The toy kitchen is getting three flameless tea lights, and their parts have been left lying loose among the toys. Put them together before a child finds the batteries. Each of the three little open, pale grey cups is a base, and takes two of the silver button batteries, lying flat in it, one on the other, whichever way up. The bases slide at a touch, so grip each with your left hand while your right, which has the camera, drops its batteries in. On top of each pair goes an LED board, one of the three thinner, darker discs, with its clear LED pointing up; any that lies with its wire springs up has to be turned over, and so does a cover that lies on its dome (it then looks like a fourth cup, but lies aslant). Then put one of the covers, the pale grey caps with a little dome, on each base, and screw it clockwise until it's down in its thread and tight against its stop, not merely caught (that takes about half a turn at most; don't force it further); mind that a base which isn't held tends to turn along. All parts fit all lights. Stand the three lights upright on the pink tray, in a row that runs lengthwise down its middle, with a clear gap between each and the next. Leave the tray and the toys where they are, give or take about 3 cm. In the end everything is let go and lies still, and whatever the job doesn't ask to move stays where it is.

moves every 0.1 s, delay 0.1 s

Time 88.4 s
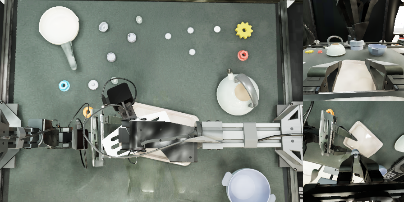C584 R501677248500600500590499544008 L499688250600492503497501600051

R533524499500490500492
R534527499500491500492
R534528499500491499492
R522520499500493499492
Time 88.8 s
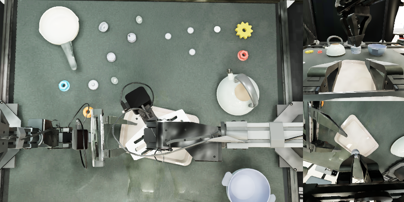C584 R513683248500600501584500554008 L499688250600492503497501600051

R521520499500493499492
R523522499500493499492
R523522498500493500492
R520520498500494499492
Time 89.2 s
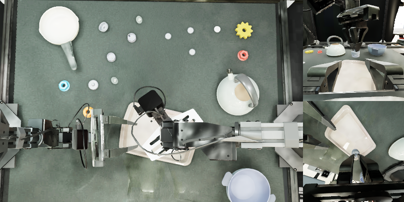C584 R521689248500600501580500560008 L499688249600492503497501600051

R514515498500495499492
R508515499500497499492
R504516498
R504516498
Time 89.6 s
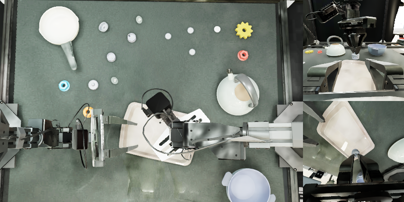C584 R525693248499600501578500563008 L499688249600492503497501600051

R503516499
R503516498500498498492
R503517498500498498492
R504518498500498498492
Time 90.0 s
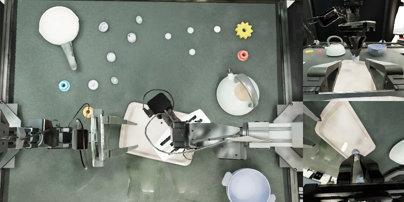C584 R526696248498600501578501563008 L499688249600492503497501600051

R504518499500498497492
R503515498500498497492
R503512499500498497492
R502511498500498497492
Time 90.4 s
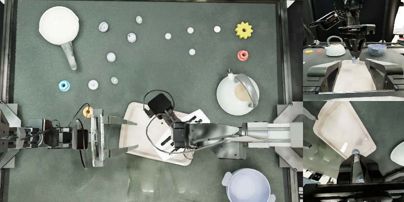C584 R526698248497600501577502563008 L499688249600492503497501600051

R503511499500498497492
R503511499500498497492
R501507499
R502505499
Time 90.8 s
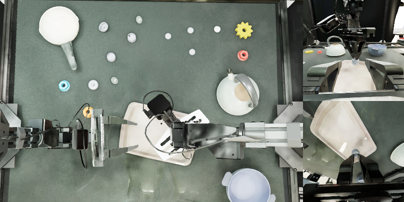C584 R526700248499600501577500564008 L499688249600492503497501600051

R501502499
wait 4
R500503500
R500506499
R500507499
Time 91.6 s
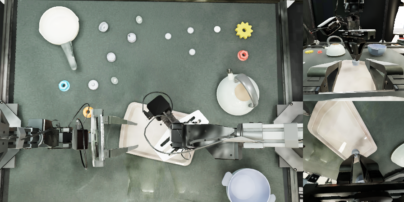C584 R526701247500600501576500565008 L499688249600492503497501600051

R500507499
R500508500
R501507500
R501507500
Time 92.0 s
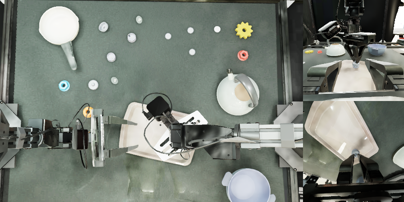C584 R526703247500600501576500565008 L499688249600492503497501600051

R500507500
R500507500
R500507500
R501508500
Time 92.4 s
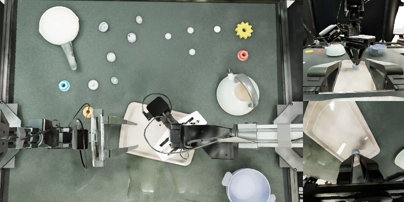C584 R526706247500600501576500565008 L499688249600492503497501600051

R500507500
R500500500
R500500500
R501499500
hold
R501498500
R501497500
R501496500
R500495500
R500496500
R500496500
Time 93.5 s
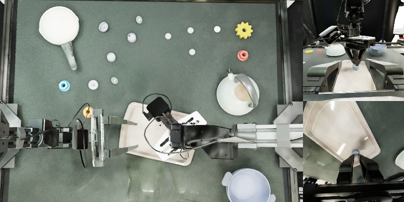C584 R527706247500600501576499565008 L499688249600492503497501600051

R499496500
R499496500
R498496500
R498496500
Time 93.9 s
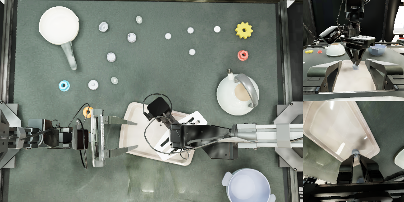C584 R527706247501600501576498565008 L499688249600492503497501600051

R497496500
R498497500
R498499500
R498499500
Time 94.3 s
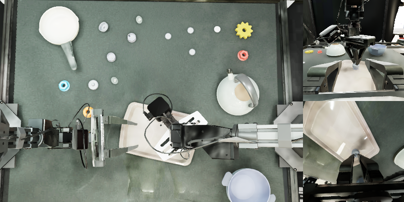C584 R527705247501600501576499565008 L499688249600492503497501600051

R498499500
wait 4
R500500501500500500514
hold
hold
R501500500500500500492
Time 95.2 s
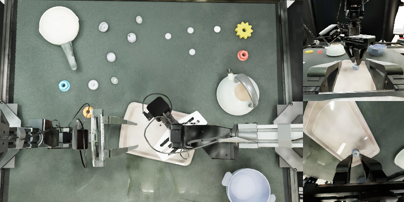C584 R527705247500600501576499565019 L499688249600492503497501600051

R501500501500500500491
R500500500500500500494
hold
hold
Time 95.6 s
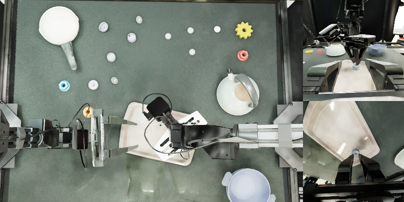C584 R527705247500600501576500565012 L499688249600492503497501600051

hold
R501500500500500500511
R501500500500500500511
R501500500500500500507
hold
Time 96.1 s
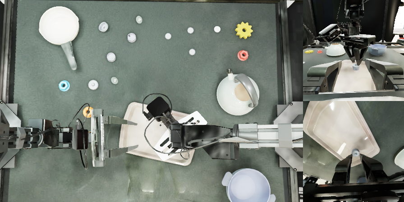C584 R526705247500600501576500565021 L499688249600492503497501600051

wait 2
R500486502 L500500488
R499471504 L500500477
R497469505 L501499473
R490477518501496501500 L501501473
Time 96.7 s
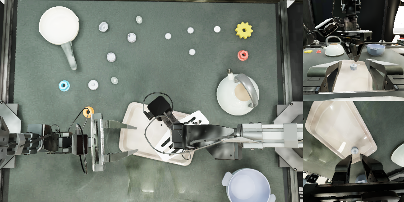C584 R527700247501600501576499565022 L499688245600492503497501600051

R485486531502493502500 L501501478
R482491541503491502500 L502500476
R487497530502495501500 L501500483
R487501529502495501507 L501501492
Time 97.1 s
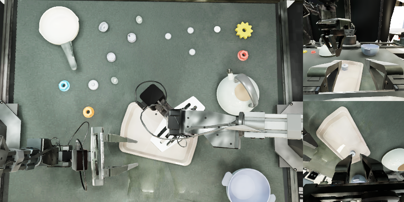C584 R523694256498600502570500571022 L500687237600492502498501600051

R484502532502493501507
R481503540502492501500
R486503532501496501500
R487503532502495501500
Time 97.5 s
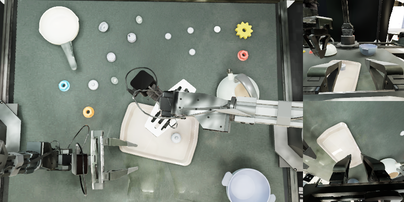C584 R518694266496600504563500577028 L500688235600492502498501600051

R484503534502493502500
R481503539502492502500
R486503531501495501500
R486503531501495501507
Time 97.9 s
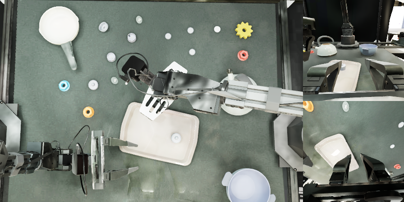C584 R514694277493600505556499583028 L500688235600492502498501600051

R485503534501493502507
R482502540502493503500
R487502532501496502500
R486502531501495502500
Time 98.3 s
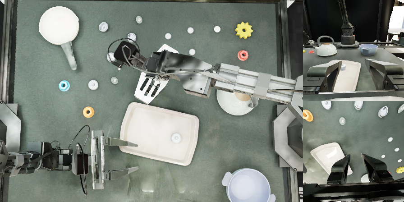C584 R509695288491599507549499587034 L500688235600492503497501600051

R484502533501493502500
R482503539501492502500
R488502531501495502500
R487501531501496502507
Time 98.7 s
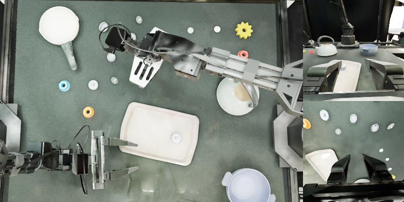C584 R504695299488599507541498591034 L500688235600492503497501600051

R484501533501494503507
R481501539501492503500
R487500532500495502500
R488500531500495502500
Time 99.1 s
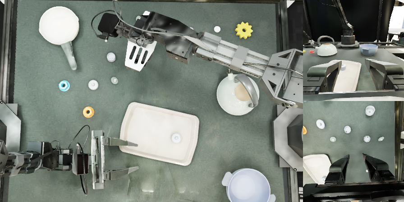C584 R499696309485599507533498594040 L500688235600492503497501600051

R486500529500494503500
R487501529500495503500
R490501527500496503500
R492499520500497502500
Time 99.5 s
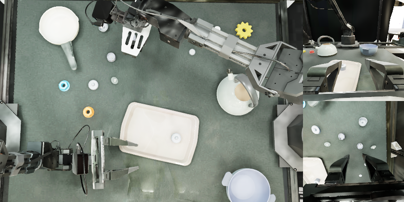C584 R495696318483598506526499596040 L500688236600492503497501600051

R494503513
R496507508
R496509505
R497508505
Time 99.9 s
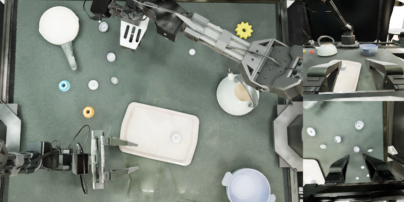C584 R494698322482598506524499597040 L500688236600492503497501600051

R497507506501499502500
R497506506
R499508505
R500509504
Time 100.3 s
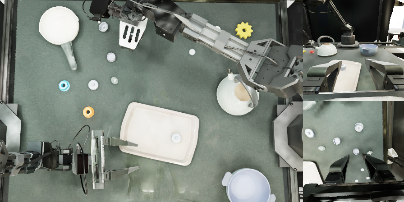C584 R492700323480598507523498597040 L500688236600492503497501600051

R501507504
R501504503
R502502503
R501501502
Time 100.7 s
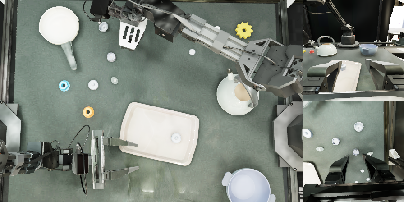C584 R493702324481598507523498597040 L500688236600492503497501600051

R501501502
R501501502
R501502501
hold
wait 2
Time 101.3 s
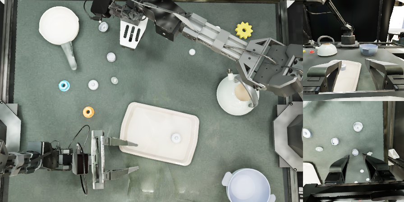C584 R493702324480598506523498597040 L500688236600492503497501600051

hold
R500507500
R501511500
R501513499
R501511500
R501510500
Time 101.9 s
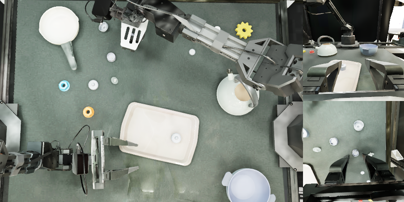C584 R493705324480598506523498597040 L500688236600492503497501600051

R501509500
R500509500
R501509500
R501508500
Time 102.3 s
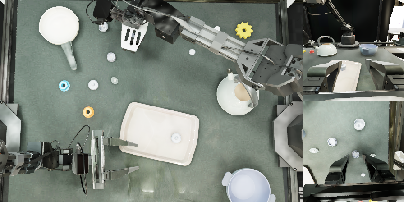C584 R493708324480598506523498597040 L500688236600492503497501600051

R500505501
R500503501
hold
hold
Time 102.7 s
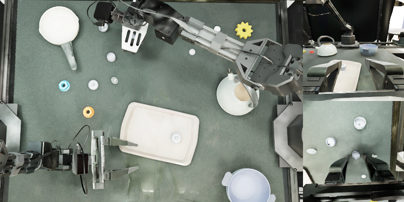C584 R493710324481598506523498597040 L500688236600492503497501600051

hold
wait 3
R500499500500500500460
R500499500500500500460
R500500500500500500473
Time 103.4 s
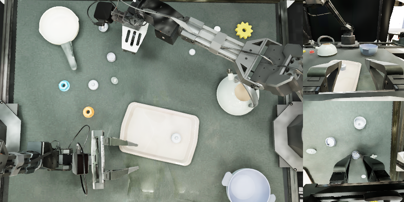C584 R493710324481598506523499597026 L500688236600492503497501600051

R499499500500500500475
R499499500500500500475
R499499500500500500475
R503481497
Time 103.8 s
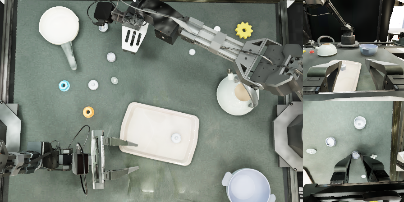C584 R493710324481598506523499597025 L500688236600492503497501600051

R506462494
R505455484500493501490
R503457475501485502490
R502470465500479501490
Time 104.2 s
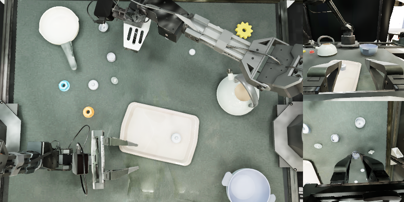C584 R495702322481598505519499598025 L500688236600492503497501600051

R500476456500477501490
R499479451500476501490
R499480452500477501490
R499480453500477501490
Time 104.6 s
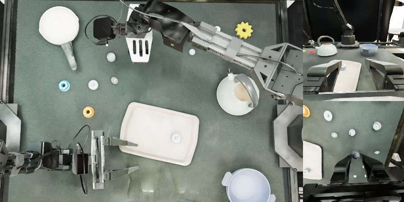C584 R496695310480598499492499600025 L500688236600492503497501600051

R501480454500477500490
R502480454500477500490
R502482452499476500490
R502482453499476500490
